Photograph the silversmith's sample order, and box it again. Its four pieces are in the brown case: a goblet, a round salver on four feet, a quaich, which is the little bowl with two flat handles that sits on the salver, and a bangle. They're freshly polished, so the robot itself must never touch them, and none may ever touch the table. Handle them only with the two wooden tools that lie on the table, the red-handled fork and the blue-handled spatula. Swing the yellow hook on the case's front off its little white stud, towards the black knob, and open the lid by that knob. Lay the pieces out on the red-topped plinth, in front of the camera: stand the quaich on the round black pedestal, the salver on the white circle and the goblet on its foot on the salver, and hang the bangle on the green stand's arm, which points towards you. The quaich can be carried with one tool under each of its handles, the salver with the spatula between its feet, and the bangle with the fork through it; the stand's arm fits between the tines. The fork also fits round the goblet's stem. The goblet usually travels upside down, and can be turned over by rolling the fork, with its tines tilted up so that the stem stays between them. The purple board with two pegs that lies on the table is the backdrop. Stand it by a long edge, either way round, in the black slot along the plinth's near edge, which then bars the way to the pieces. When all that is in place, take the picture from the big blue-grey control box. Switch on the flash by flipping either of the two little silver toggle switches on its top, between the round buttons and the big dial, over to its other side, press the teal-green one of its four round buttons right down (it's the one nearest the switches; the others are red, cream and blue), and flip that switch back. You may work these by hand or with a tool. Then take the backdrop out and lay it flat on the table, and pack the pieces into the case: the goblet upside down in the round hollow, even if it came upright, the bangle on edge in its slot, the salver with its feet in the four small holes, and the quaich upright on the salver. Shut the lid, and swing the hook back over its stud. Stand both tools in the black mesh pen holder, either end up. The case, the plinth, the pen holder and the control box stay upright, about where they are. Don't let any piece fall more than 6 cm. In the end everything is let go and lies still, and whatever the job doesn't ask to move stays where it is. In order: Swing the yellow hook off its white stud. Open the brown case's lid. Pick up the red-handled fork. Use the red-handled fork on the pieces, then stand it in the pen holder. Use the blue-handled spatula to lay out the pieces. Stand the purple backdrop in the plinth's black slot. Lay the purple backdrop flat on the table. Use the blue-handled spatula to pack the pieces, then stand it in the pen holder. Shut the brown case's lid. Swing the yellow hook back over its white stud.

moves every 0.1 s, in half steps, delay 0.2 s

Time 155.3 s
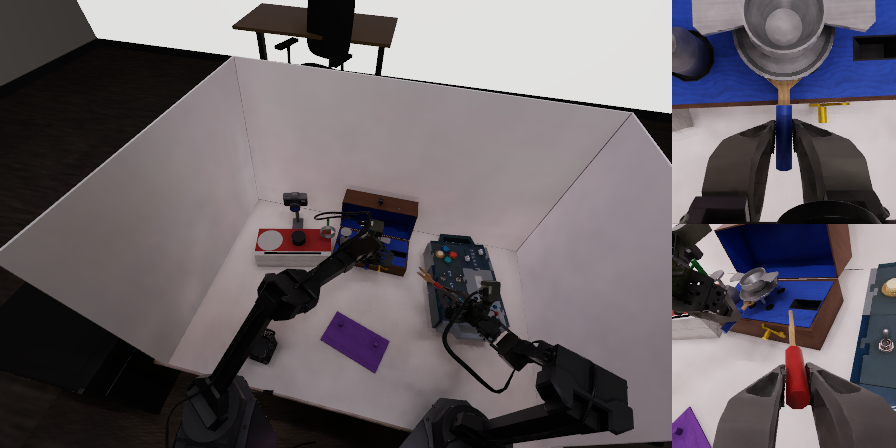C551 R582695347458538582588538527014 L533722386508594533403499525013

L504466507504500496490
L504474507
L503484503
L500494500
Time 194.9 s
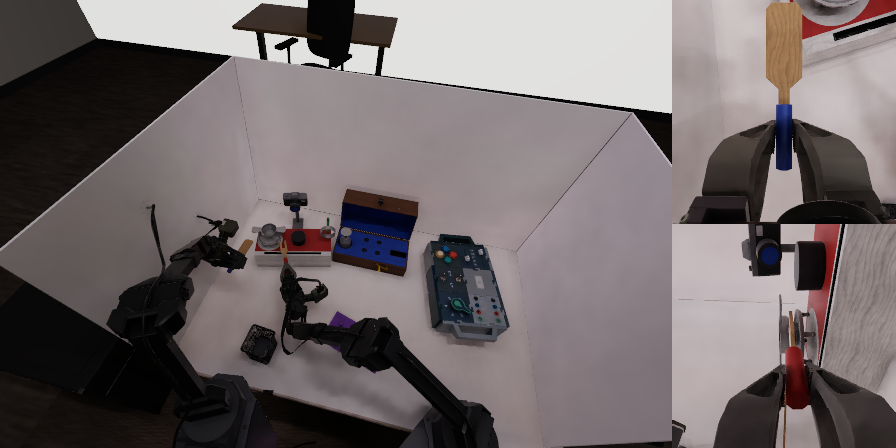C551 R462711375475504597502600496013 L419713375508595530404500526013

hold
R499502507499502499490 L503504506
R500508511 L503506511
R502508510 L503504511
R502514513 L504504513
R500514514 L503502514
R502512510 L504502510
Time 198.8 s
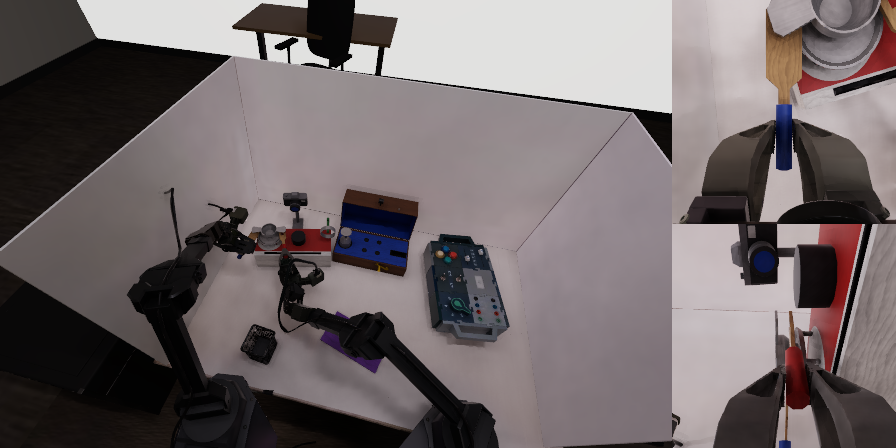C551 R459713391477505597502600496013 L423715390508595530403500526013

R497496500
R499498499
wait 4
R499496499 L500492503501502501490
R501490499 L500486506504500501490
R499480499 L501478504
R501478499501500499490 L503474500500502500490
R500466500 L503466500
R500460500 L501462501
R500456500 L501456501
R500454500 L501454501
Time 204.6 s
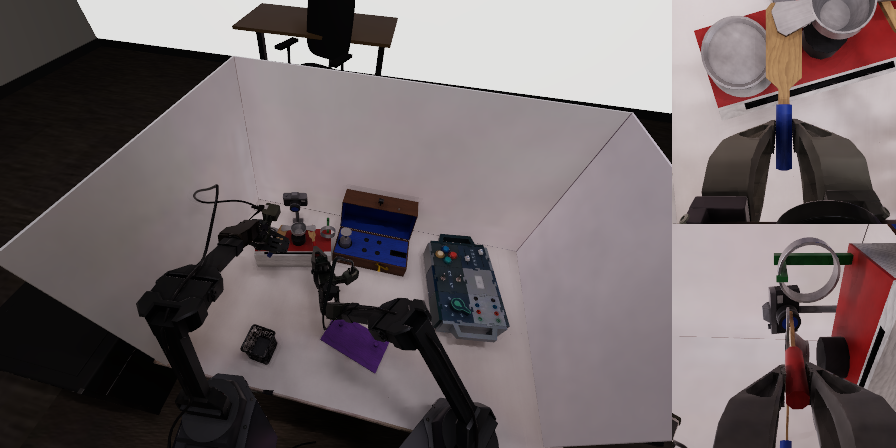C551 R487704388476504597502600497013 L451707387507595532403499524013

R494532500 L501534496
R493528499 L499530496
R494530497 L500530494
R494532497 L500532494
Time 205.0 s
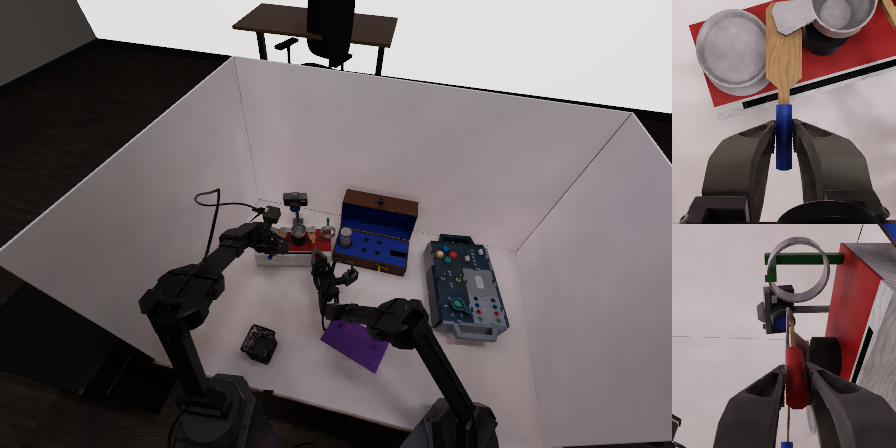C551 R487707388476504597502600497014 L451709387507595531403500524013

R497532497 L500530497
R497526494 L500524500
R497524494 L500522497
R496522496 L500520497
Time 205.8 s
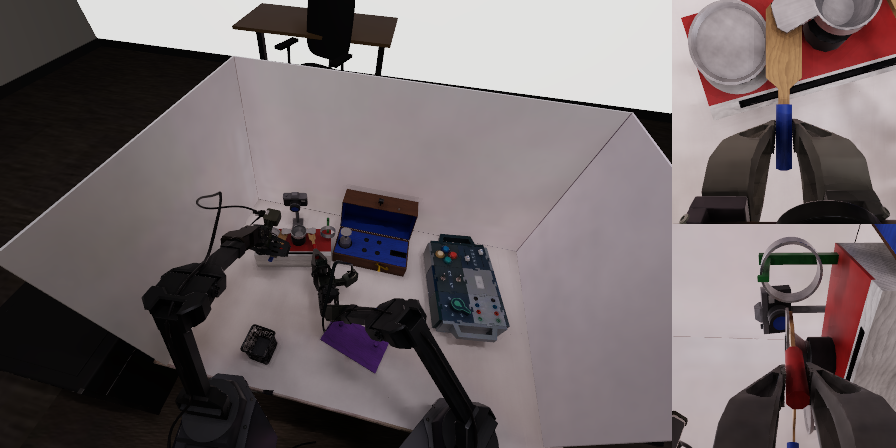C551 R487709388476503597502600497014 L451712386507595530403500524013

R496508499
R499506499
hold
hold
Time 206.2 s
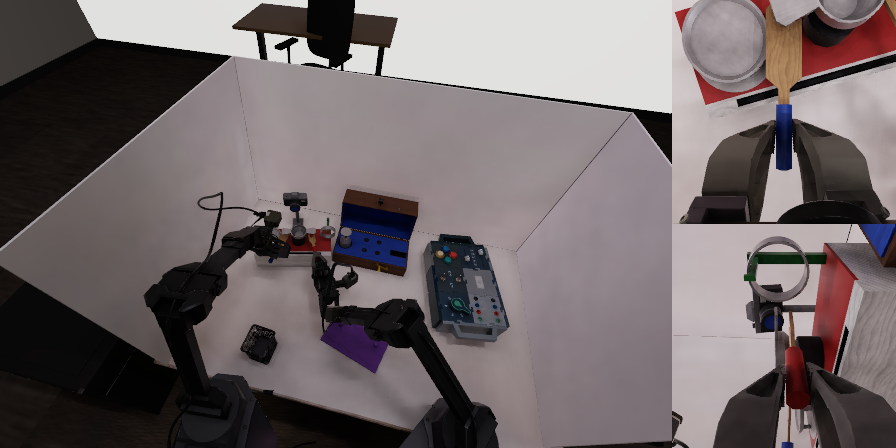C551 R487711387475504597503600496014 L451714386507595529403500524013

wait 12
R501496499 L500494500503498500490
R501494499 L500492500
R503492486 L496492487
R507490476501498501490 L490492476
R509488467 L488490466
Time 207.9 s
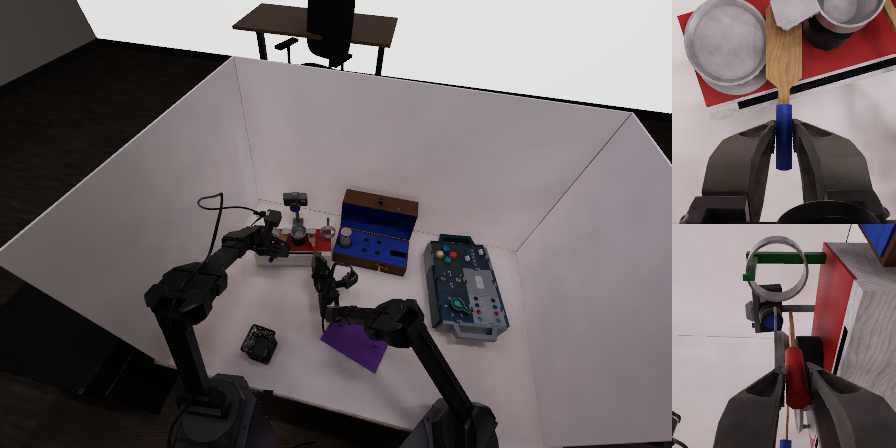C551 R487711387475505597503600496014 L451714386507595530403500524013

R505482463 L488490463
R504482462 L484490462
R506484462 L481492462
R509484464 L481492462
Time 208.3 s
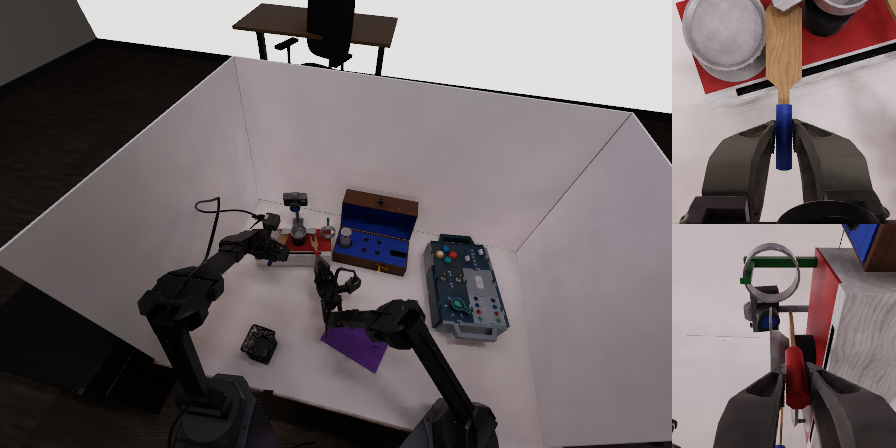C551 R489712382475505597503600496014 L450713381507595530403500525013

R509486464 L482492461500500500490
R509488462503500503490 L481494454
R509488459 L482492449503500500490
R513484455 L492496445504488499490
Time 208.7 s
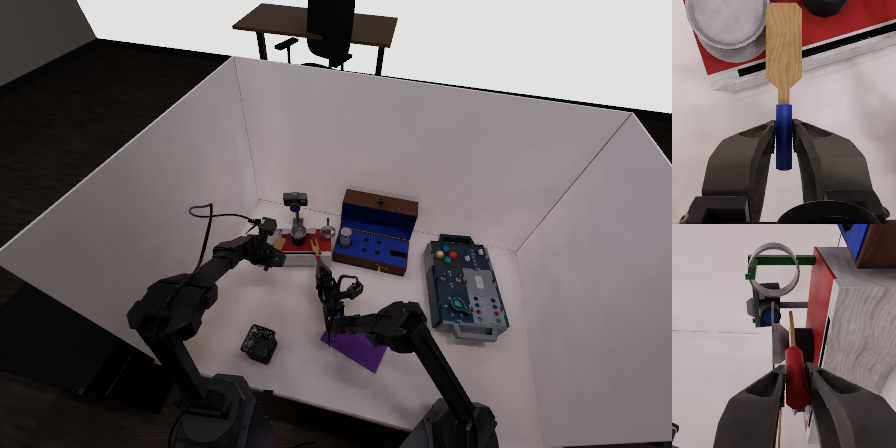C551 R491712377475504597502600497014 L448712376508595531403500525013

R516482452504502501490 L506498445504478499490
R540480458504504501490 L518504450503468500490
R562482465501506501490 L525508457500466500490
R579484482501510501490 L523512464500466503490
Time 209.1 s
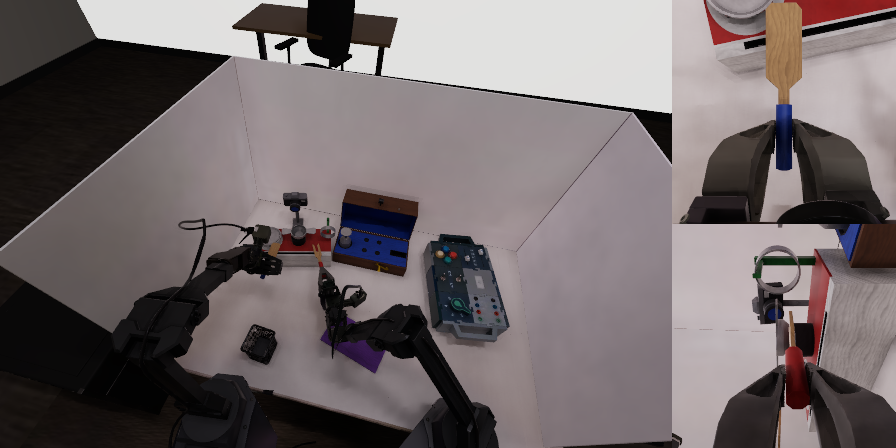C551 R493711371475502597502600498014 L447711369505594534401500514013

R588484496501510501490 L515512470500466503490
R574488502501510499490 L511508477501478504490
R576492504500510497490 L510514476500474506490
R581494500499508499490 L508522469497468506490
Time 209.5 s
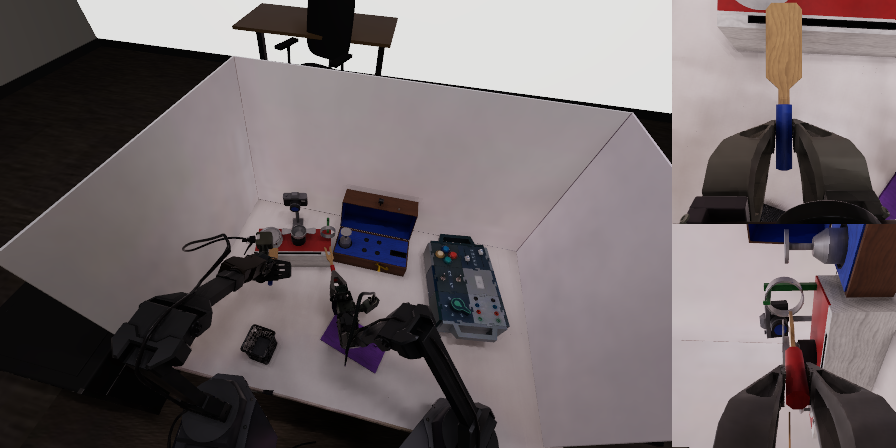C551 R506709368480501598501600499014 L451712364497594535401501490013

R562496499 L507522470496478504490
R555506520499506499490 L510520476499478504490
R544516537499506499490 L514514483503466503490
R528524541497504497490 L522524480503462503490
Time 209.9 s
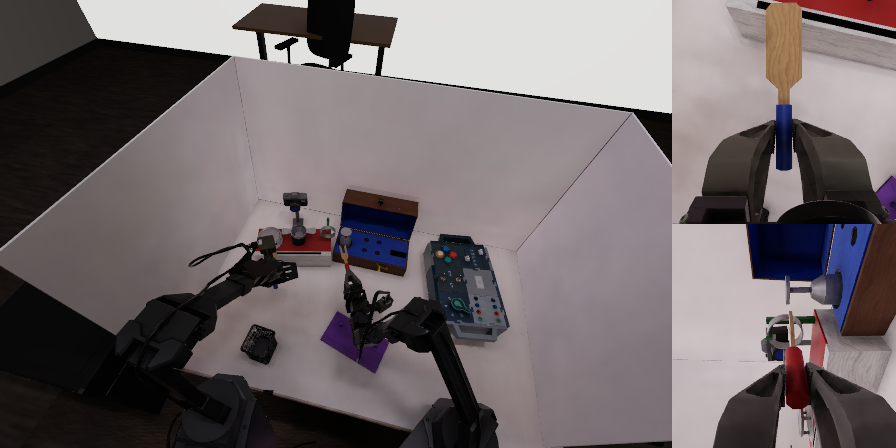C551 R515709369483502599501600498014 L454713362491593536404501474013

R512528542497502497490 L529530481504464501490
R498520523 L518554484501472501490
R500516508 L507572484499480501490
R503512500 L498560487497490503490
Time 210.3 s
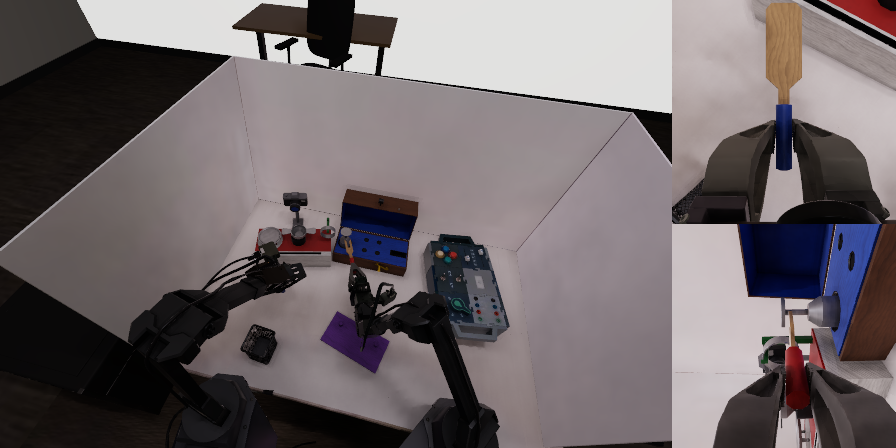C551 R518711376484502599500600498014 L458718360483592535414504449013

R507510498 L494566489
R507510498 L491574486
R507510498 L493562485
R507508498 L490556482496502504490
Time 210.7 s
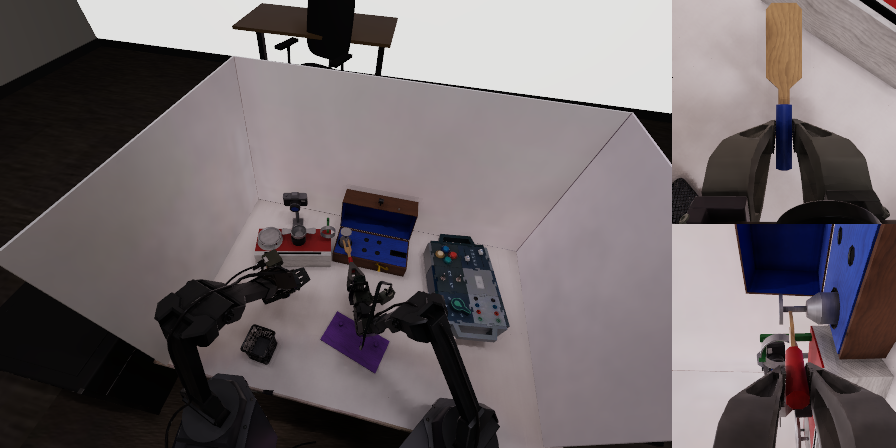C551 R518711376484502599500600498014 L459728360482592535417505444013

R504506499 L490552482496500504490
R503506497 L487552482494502506490
R503504497 L487538482494502506490
L490530490496500504490
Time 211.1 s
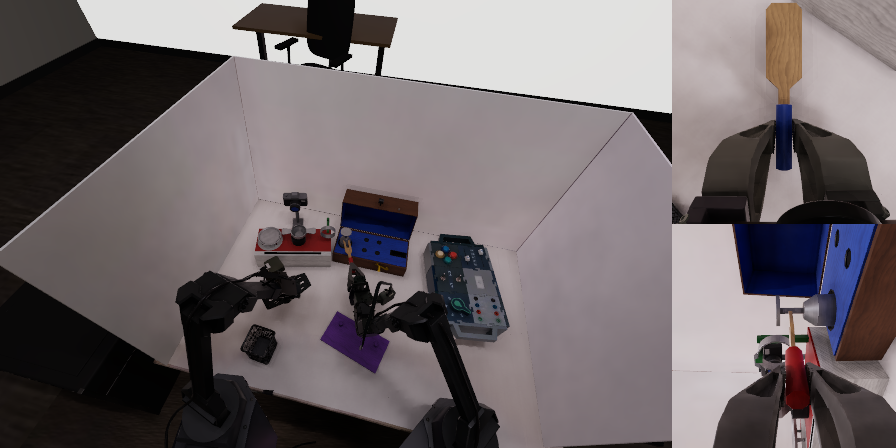C551 R518712376484503599501600498014 L459735360482592535417505444013

L491526494
L493520496
L490516496
L486516489499500504490
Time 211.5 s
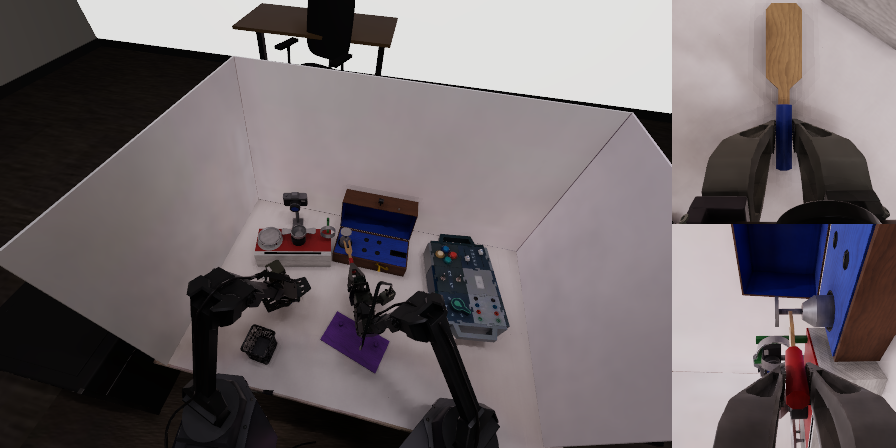C551 R519712376484503599502600497014 L459740360482592534417504445013

L486516486499500507490
L481520482496500507490
L481520479494500509490
L480516481496498507490
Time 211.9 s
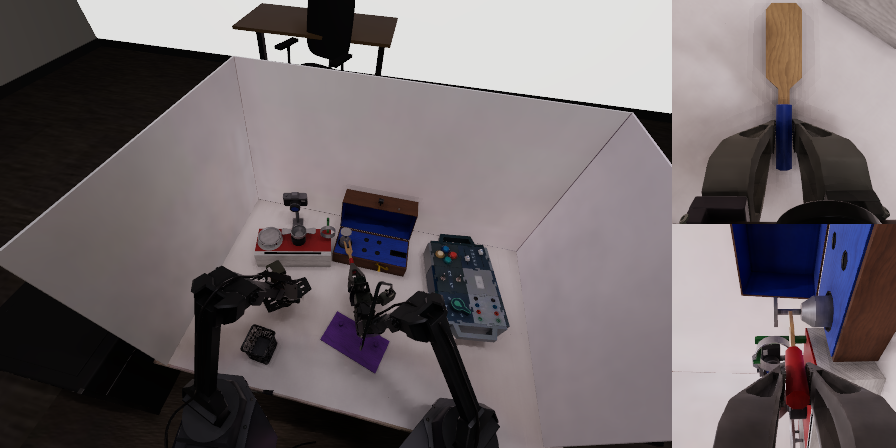C551 R519713376485503599502600497014 L459741360481592535417504445013

L484512482496498504490
L486508483496500504490
L486508483496500504490
L486510483496500504490
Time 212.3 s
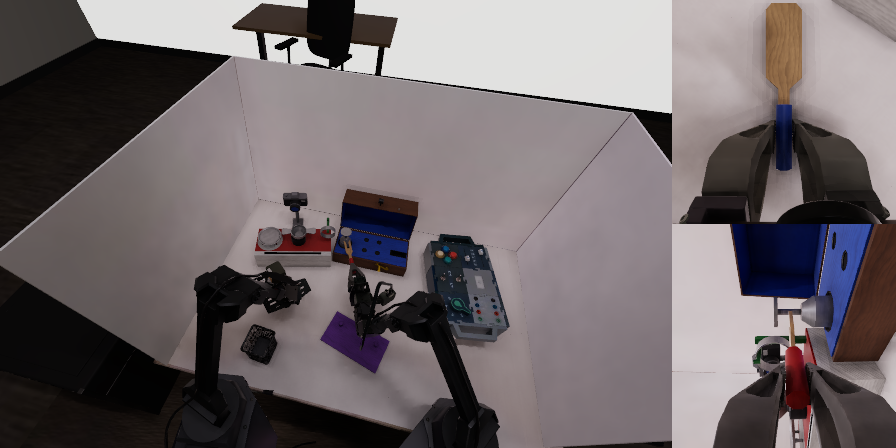C551 R519713376485503599502600497014 L458742360480592535417503445013

L486510483496500504490
L488506486
L491502492
L494502494
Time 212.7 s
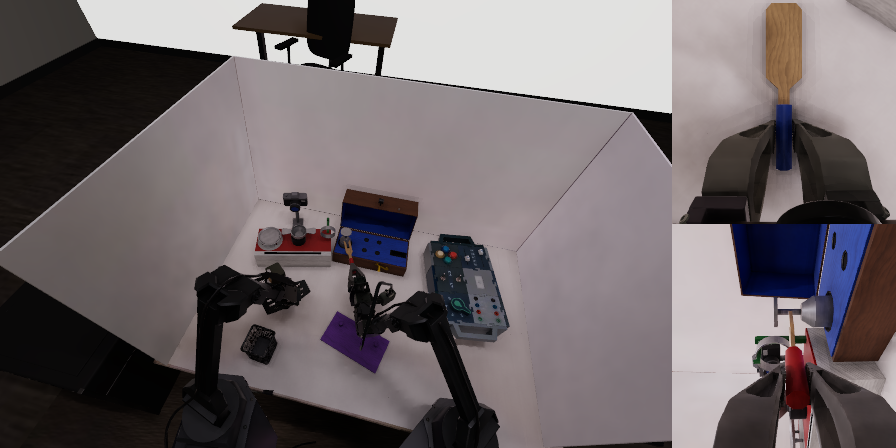C551 R519713376485503599502600497014 L457743358479592533416501445013

L497502497
hold
hold
hold
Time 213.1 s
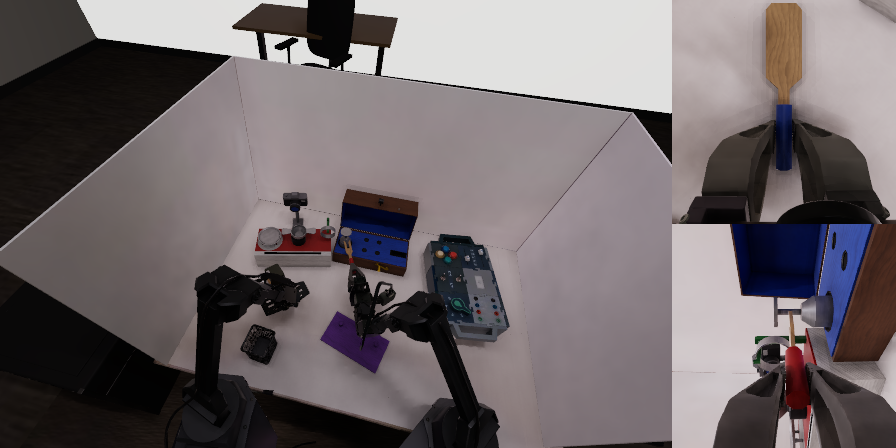C551 R519713376485503599502600497014 L457743358479592533417501445013

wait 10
R501502501 L500498500500500500526
R500506500 L500498503500500500526
R500506508 L499496499500500500520
R502508516499500499490 L499490499
R500504523 L503464486500500503500
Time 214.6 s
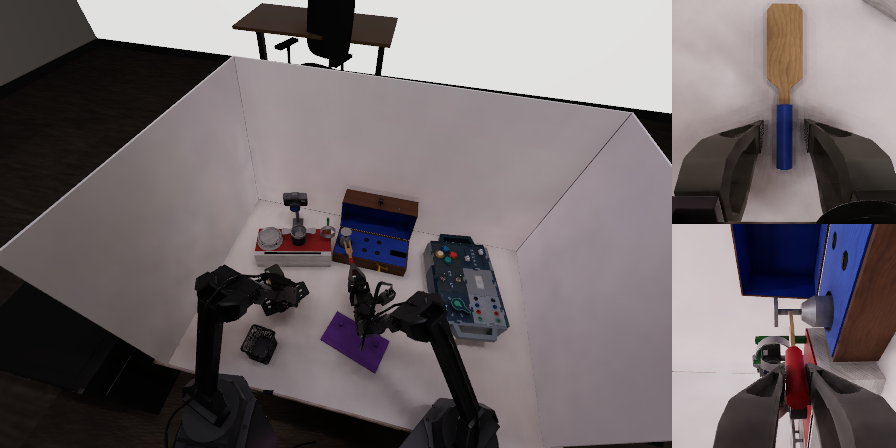C551 R519712376484503599502600497014 L457743357479592533417500444036

R496500524500500500490 L505438477500500506500
R496502518 L504420476499506507500
R497502511 L495416479497512509500
R499506507 L488428483496510507500
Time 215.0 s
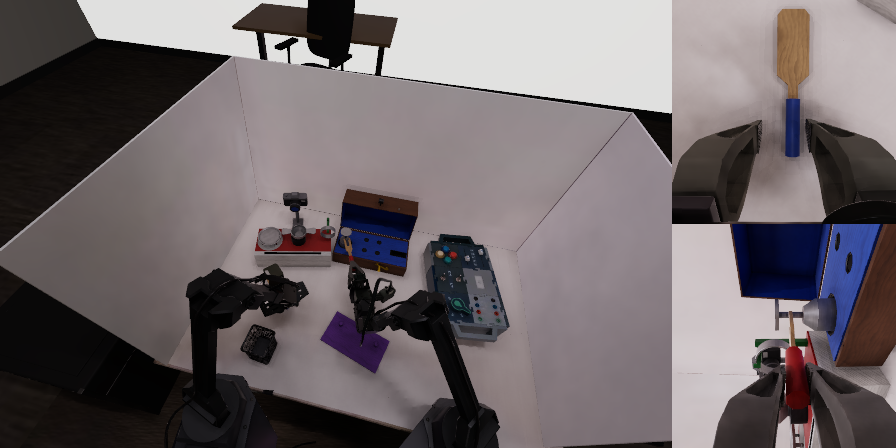C551 R519712379484503599502600497014 L456738354476592531417497445038

R500506506 L480428492493512507500
R500506506 L473426499492516509500
R500504506 L468428505493512507500
R499504504 L465428502492514503500
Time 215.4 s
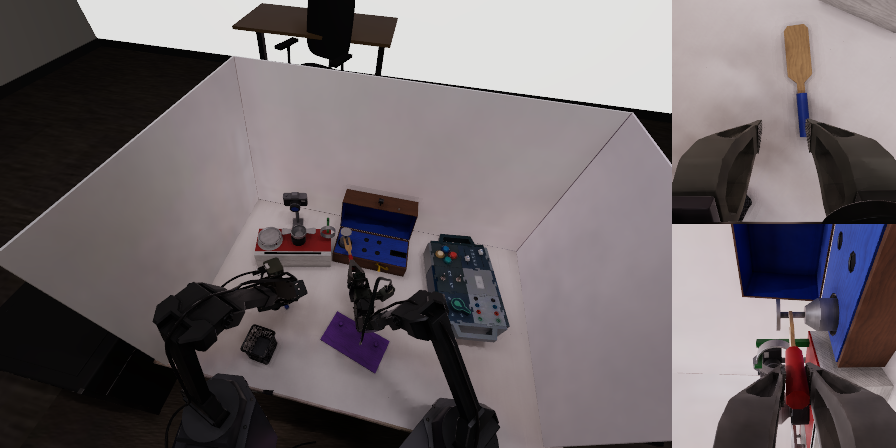C551 R518712379484503599502600497014 L453724351473592529411488456038

L466424498489516503500
L472426500490516502500
L472424500491516497500
L470418502490520493500
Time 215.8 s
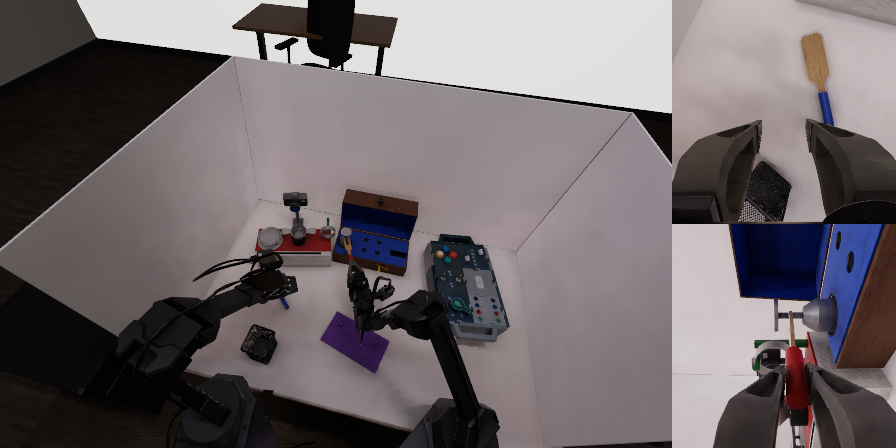C551 R518712380484503599502600497014 L447714349471593525408481466038

L472422503491516492500
L472422503493518490500
L472418503494522489500
L475424506497518489500
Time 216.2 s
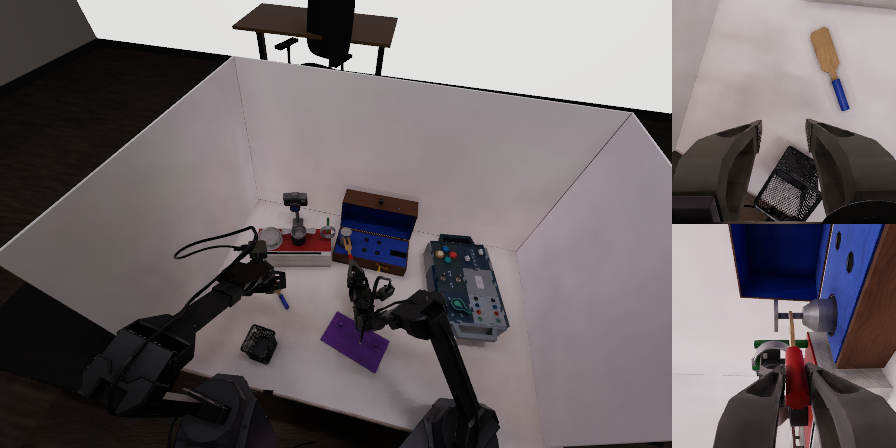C551 R518712380484503599502600497014 L442703347476595519404479481038

L473422505500520486500
L473418505500524483500
L476428507503518486500
L479434507504516487500
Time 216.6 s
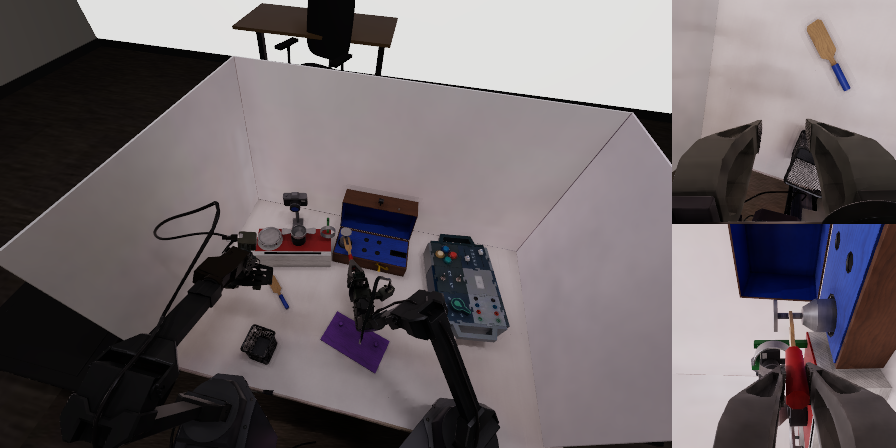C551 R518713380484503599502600497014 L437691345485598516401485497038

L483438509505520489500
L482442510507518490500
L483452509508512491500
L488458516510512493500
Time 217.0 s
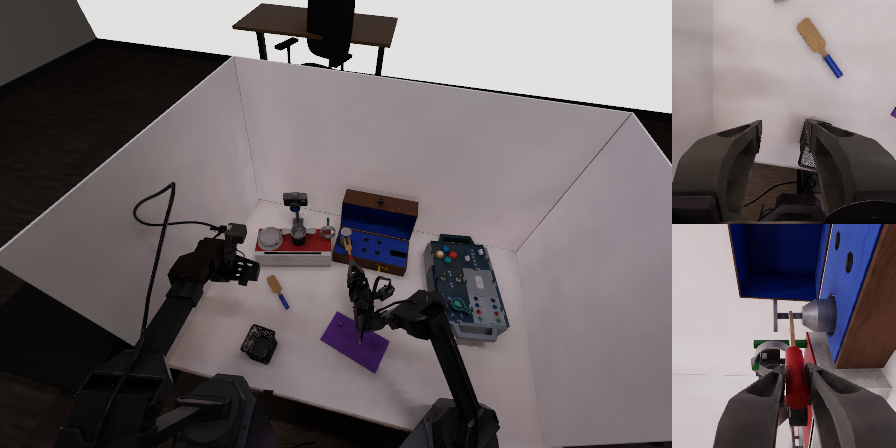C551 R518713380484503599502600497014 L433682343494599515401493510038

L489460520510512493500
L490464519508510494500
L492466520510508496500
L492468520510508496500
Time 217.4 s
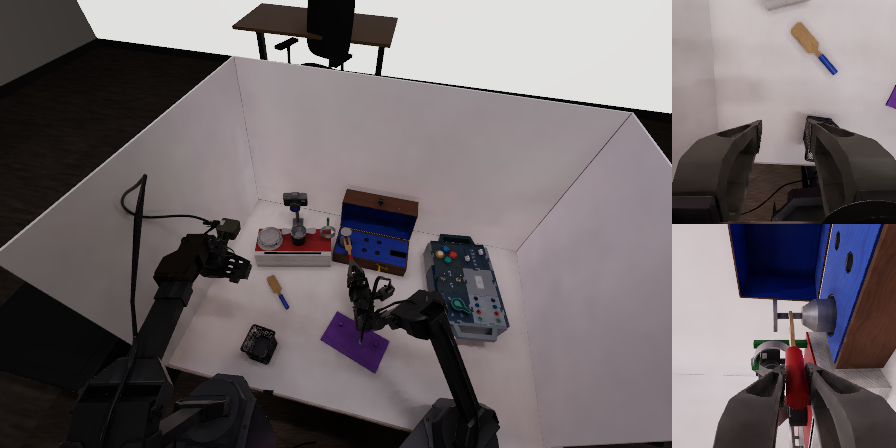C551 R518713380484503599502600497014 L431678344500599517402497518038

L492468520510508496500
L492468520510508496500
L493472518510506496500
L495476517508502497500
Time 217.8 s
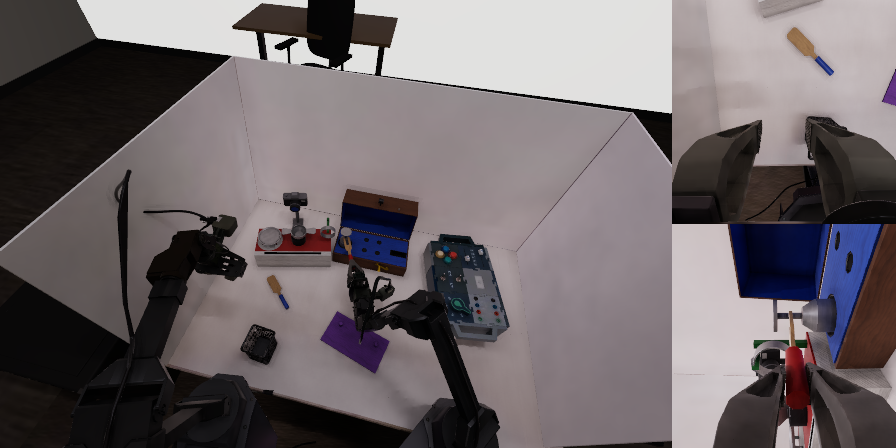C551 R518713380484503599502600497014 L430674345504598519403499524038

L496482516507500498500
L497482514507500498500
L499484516506500500500
L497482514507500501500
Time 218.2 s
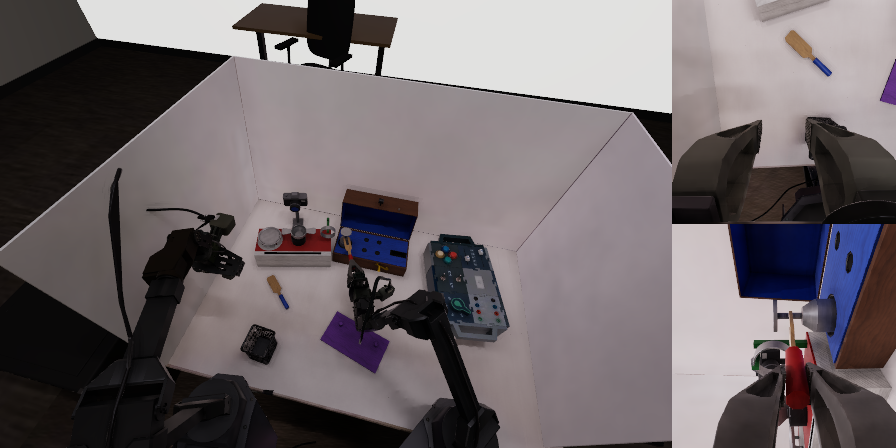C551 R518713380484503599502600497014 L430674345505598519403500525038

L497488511
L499494507
L500496506
hold
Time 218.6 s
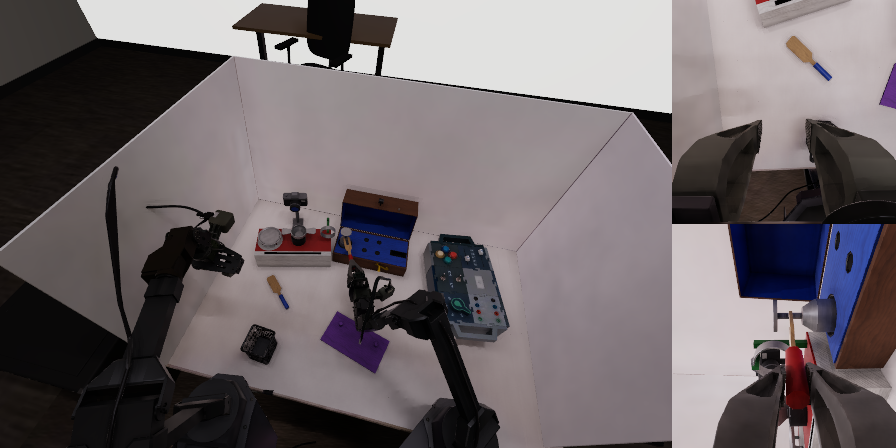C551 R518713380484503599502600497014 L430672346505598522403499525038

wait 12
R500504500
R500506497
R500506508
R502508518499500499490
R499506524
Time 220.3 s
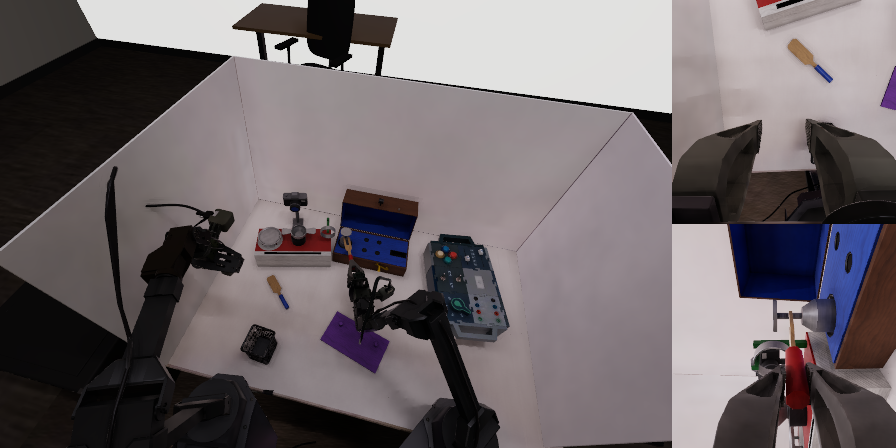C551 R518713380484503599502600497014 L430671347505597522403499525038

R500506525
R499504524
R496504524
R496504524
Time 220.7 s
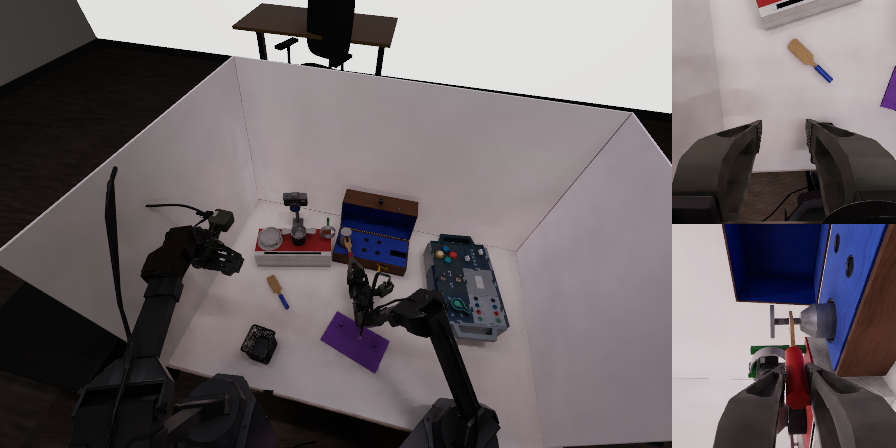C551 R518714384485504599502600496014 L430671347505597522403499525038

R496506521
R497504517
R499498518
R495490523503500500490
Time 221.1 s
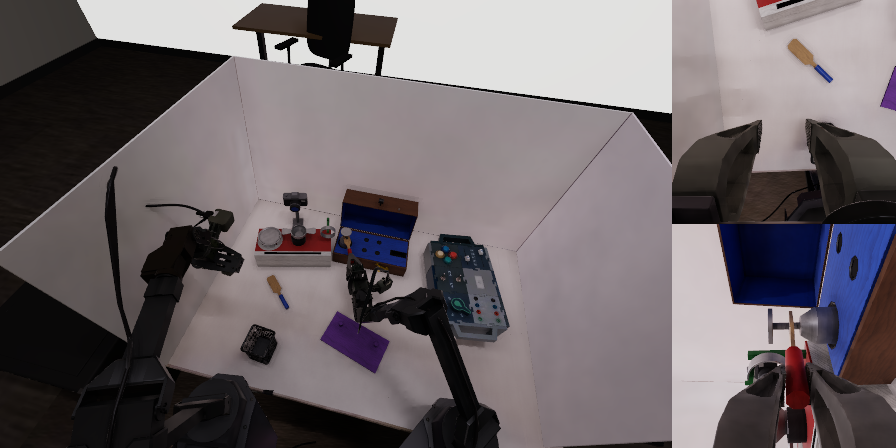C551 R518714388485504599502600496014 L430671347505597522403499525038

R497492517
R497496509
hold
hold
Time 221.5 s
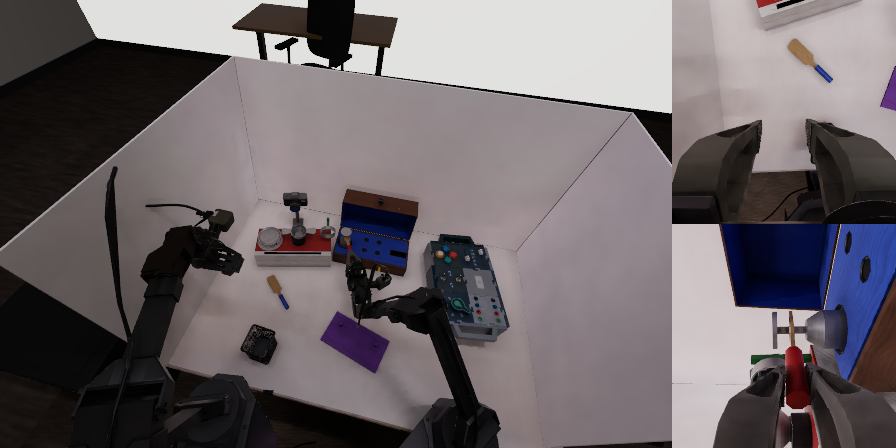C551 R517713390485503599501600497014 L430671347505597522403499525038

hold
hold
hold
hold
R501496499
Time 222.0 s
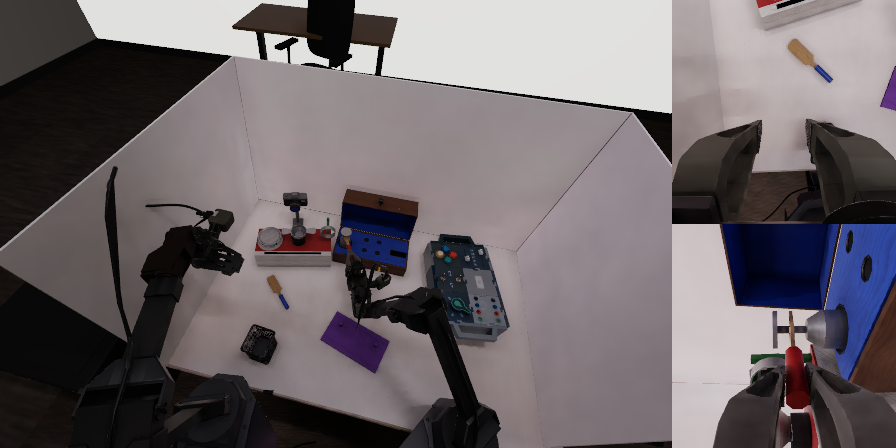C551 R517713390485503599502600497014 L430671347505597522403499525038

R503488497
R503478497506500500490
R503468497507502501490
R503448497513502504490
R501436496516500504490
R500436483516498504490
R498440470516496504490
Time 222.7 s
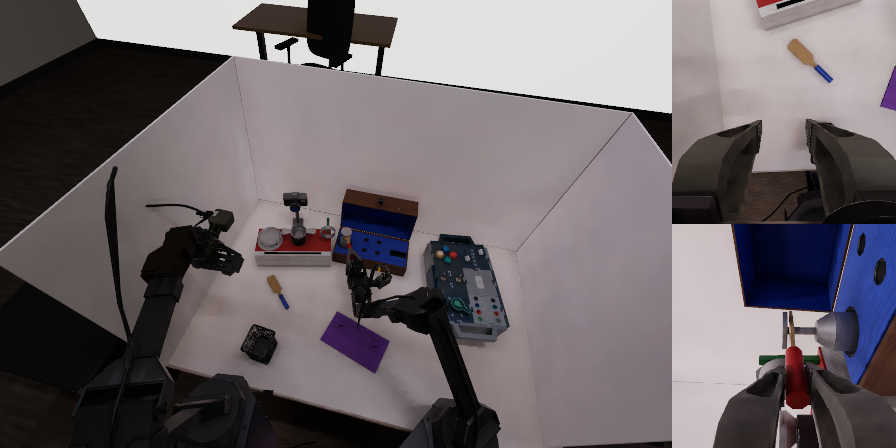C551 R517709390485498599501600502014 L430671347505597522403499525038

R498450456513496504490
R496464446510494504490
R489468439509492506490
R489472437507492504490
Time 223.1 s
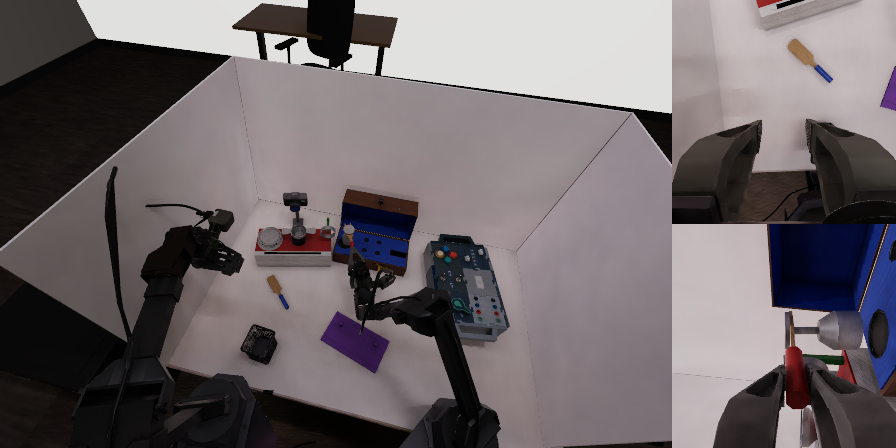C551 R519703386485492599501600508014 L430671347505597522403499525038

R482470430509490506490
R478468423510488504490
R451474439513486504490
R430480457514484505490
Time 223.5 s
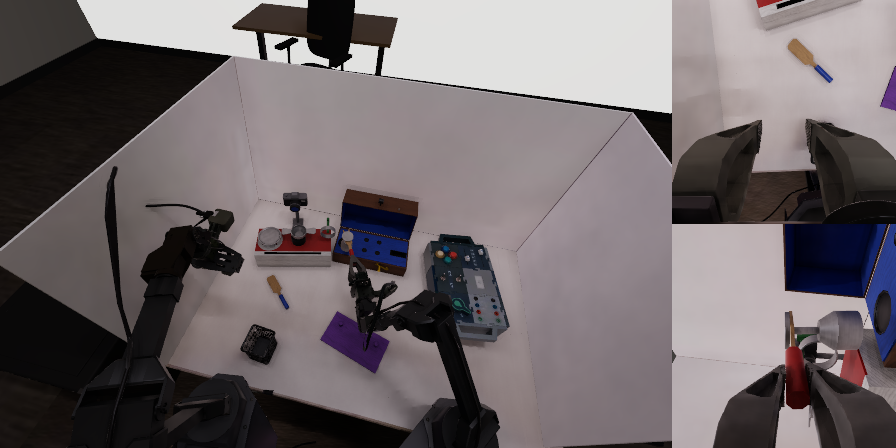C551 R518701376481489597500599511014 L430671347505597522403499525038

R422486474511484505490
R428490486510486504490
R438490492510488504490
R459492494506492503490
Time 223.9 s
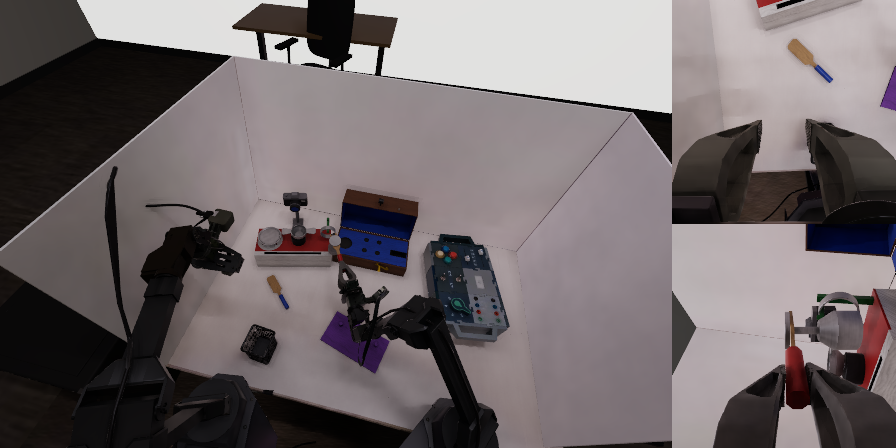C551 R506698370472481594496598519014 L430671347505597522403499525038

R466494495506494503490
R467494496506496503490
R465494493506494500490
R469494492506494500490
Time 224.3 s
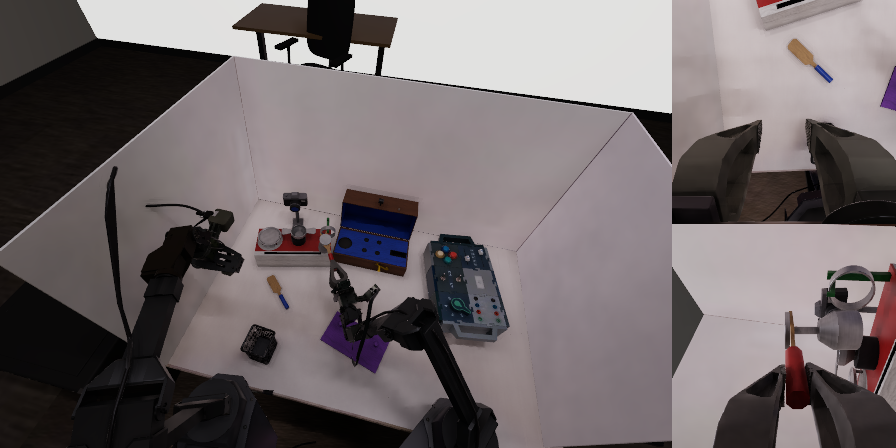C551 R501697370470477593494597522014 L430671347505597522403499525038

R473494493504496501490
R474494495504496501490
R474494495504496501490
R477494495
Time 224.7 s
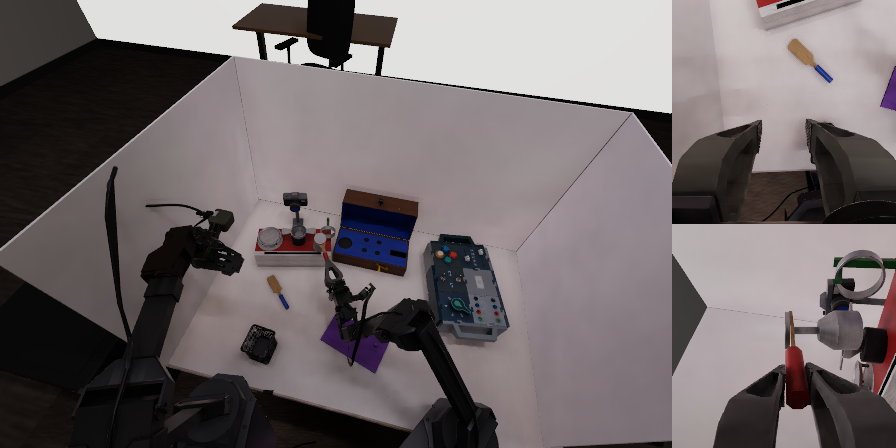C551 R496696371468475591494597524014 L430671347505597522403499525038

R484496493512506473490
R487496493520514447490
R490498493526518433490
R490498493526520430490
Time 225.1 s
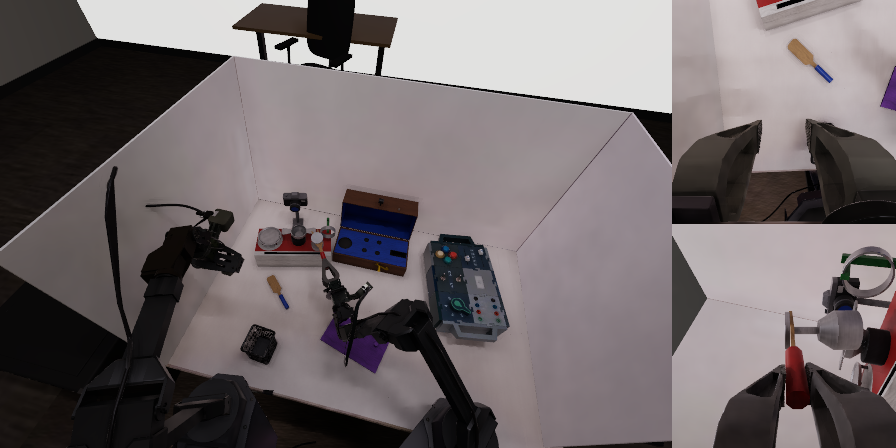C551 R495696371467474591511594531013 L430671347505597522403499525038

R493496493526520430490
R491498492526520430490
R491498492526520430490
R493496493527520432490
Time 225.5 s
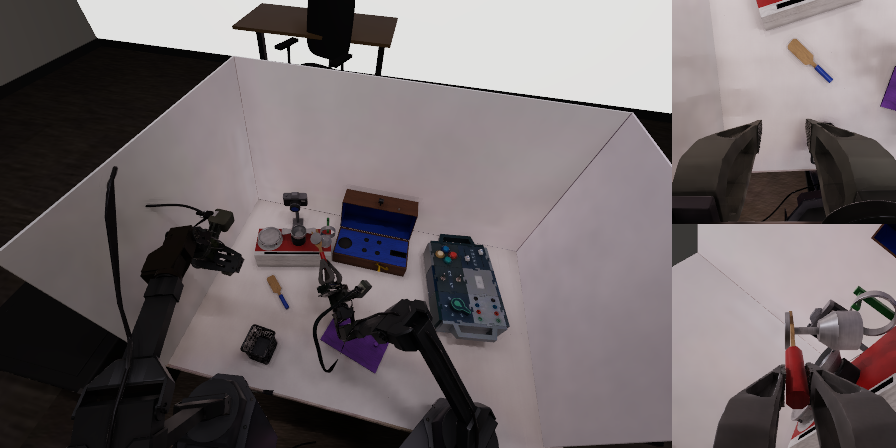C551 R494695370467474591556572541013 L430671347505597522403499525038

R493496493527520432490
R493496493526520430490
R491496494526520430490
R491496494526520433490
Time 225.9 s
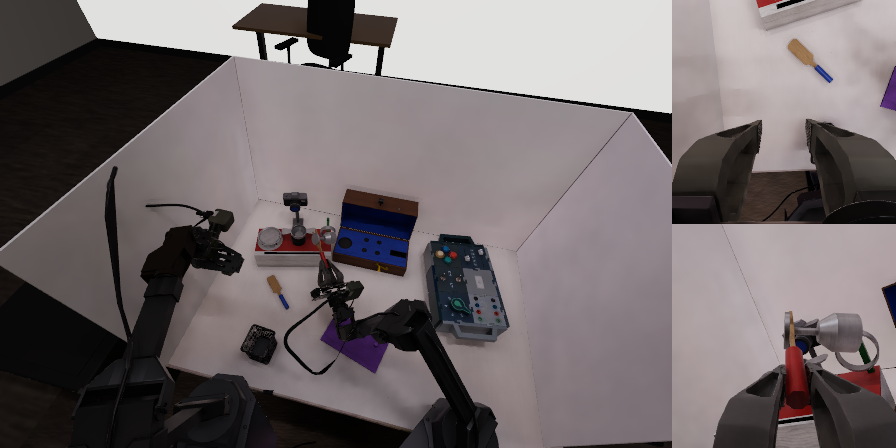C551 R493695370467474591584535541013 L430671347505597522403499525038

R493496493526518433490
R493496493526520433490
R494496494524520432490
R494498494524520432490
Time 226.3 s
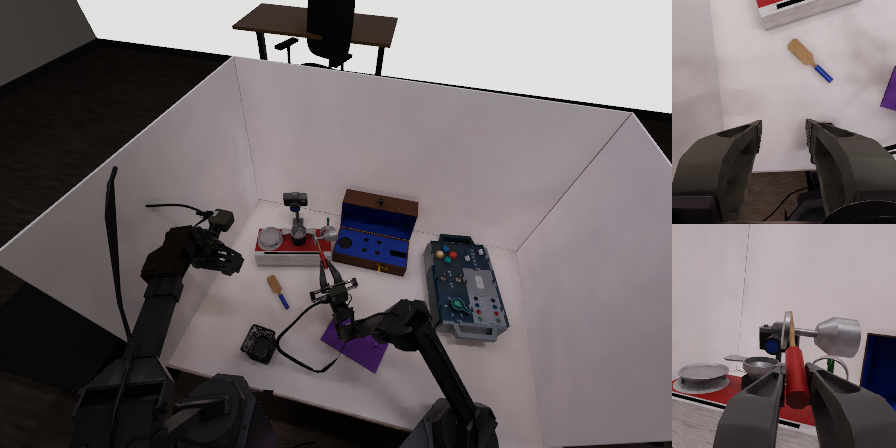C551 R492695370467474591594479528013 L430671347505597522403499525038

R496496493526520433490
R496496493526520433490
R496496493524520435490
R496496493524520435490
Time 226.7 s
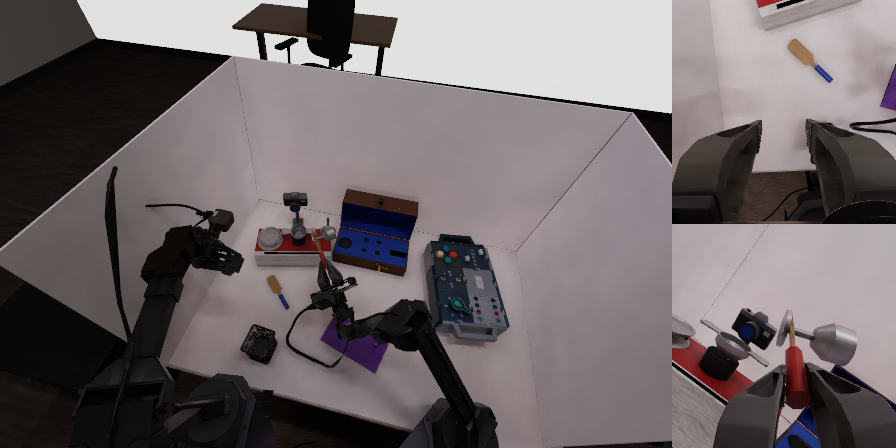C551 R492696370467475591578439511013 L430671347505597522403499525038

R496496493524520435490
R496496493526520433490
R497496494520516447490
R496498493515512462490
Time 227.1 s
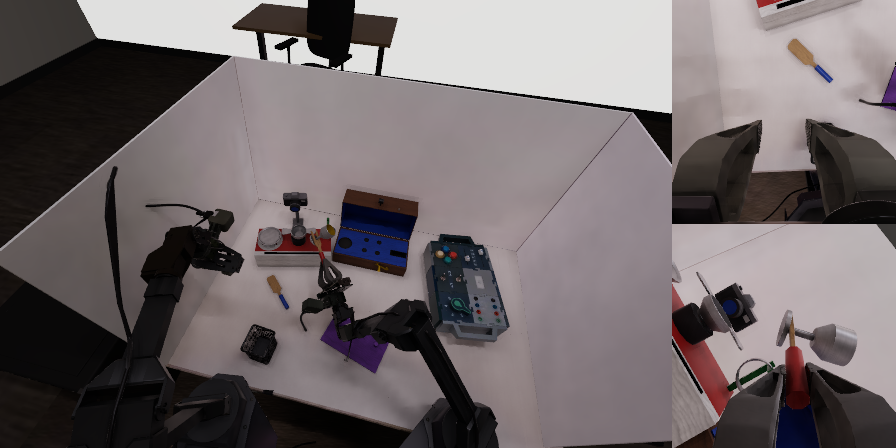C551 R492697370467475591536408487014 L430671347505597522403499525038

R496498493511508469490
R496498493511508469490
R497498494505504483490
R497496494
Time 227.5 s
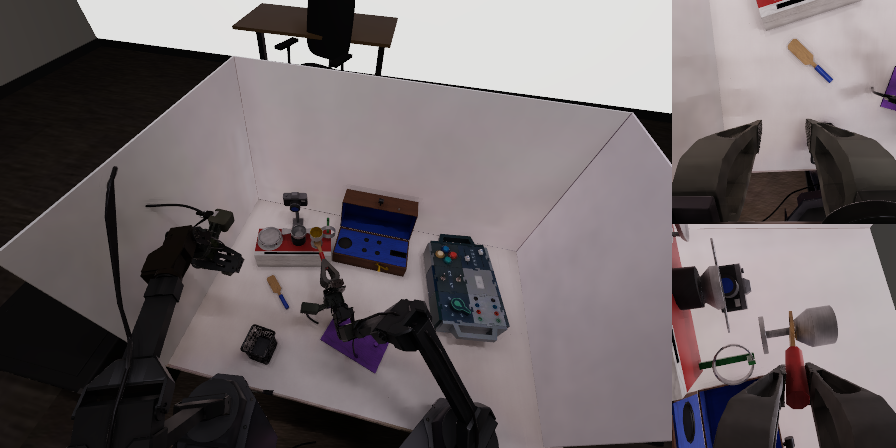C551 R492697370467475591509403476013 L430671347505597522403499525038

R497498492
R496496493
R496496493
R496498493
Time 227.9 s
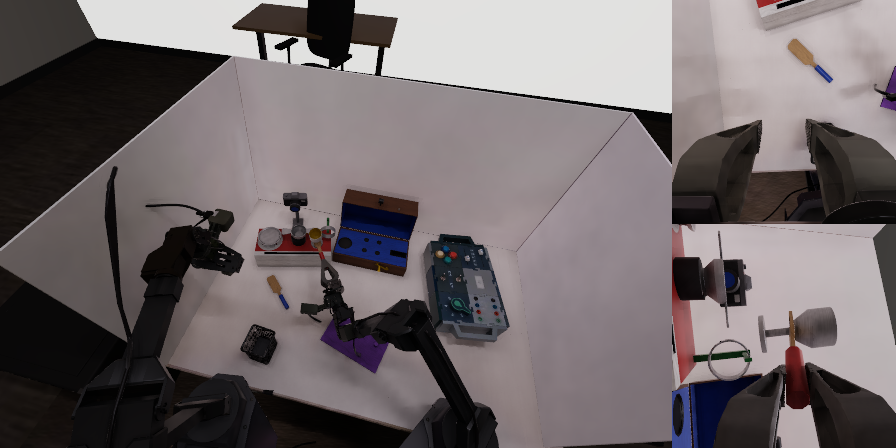C551 R491697370467475591506403475013 L430671347505597522403499525038

R497496494
R499496496
R501492499
R501494501
